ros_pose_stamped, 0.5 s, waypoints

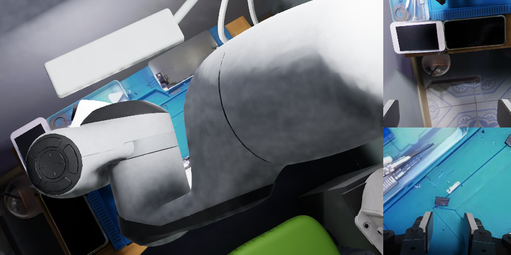R 314 139 57, 14 -11 -98, -60 -80 0, 29. L 328 308 314, -1 2 -100, -100 2 1, 85. Camera 142 64 859, 19 -10 -98, -45 -89 0
right_pose: {position: {x: 0.3143, y: 0.1386, z: 0.0570}, orientation: {x: 0.946, y: -0.312, z: 0.084, w: 0.030}}
right_gripper: {position: 0.0289}
left_pose: {position: {x: 0.3284, y: 0.3076, z: 0.3135}, orientation: {x: -0.701, y: 0.713, z: 0.011, w: 0.003}}
left_gripper: {position: 0.0849}

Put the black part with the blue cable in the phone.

right_pose: {position: {x: 0.3265, y: 0.1340, z: 0.0428}, orientation: {x: 0.938, y: -0.336, z: 0.079, w: 0.029}}
right_gripper: {position: 0.0288}
